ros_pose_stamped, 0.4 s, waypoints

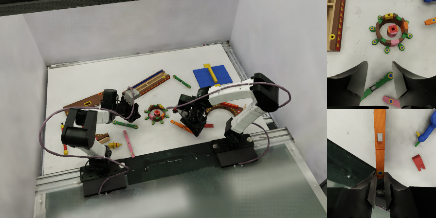R 80 -151 55, 12 11 -99, 67 -74 0, 14. L 248 113 78, 40 -78 -49, -89 -46 1, 50. Camera -595 162 1148, 61 -14 -78, -22 -98 0
right_pose: {position: {x: 0.0802, y: -0.1514, z: 0.0554}, orientation: {x: -0.930, y: -0.359, z: -0.076, w: 0.027}}
right_gripper: {position: 0.0137}
left_pose: {position: {x: 0.2485, y: 0.1133, z: 0.0776}, orientation: {x: 0.739, y: -0.446, z: 0.429, w: 0.266}}
left_gripper: {position: 0.0504}

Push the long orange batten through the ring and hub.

right_pose: {position: {x: 0.1076, y: -0.1205, z: 0.0234}, orientation: {x: -0.937, y: -0.325, z: -0.119, w: 0.040}}
right_gripper: {position: 0.0000}
left_pose: {position: {x: 0.2438, y: 0.1155, z: 0.0710}, orientation: {x: 0.739, y: -0.455, z: 0.423, w: 0.261}}
left_gripper: {position: 0.0498}
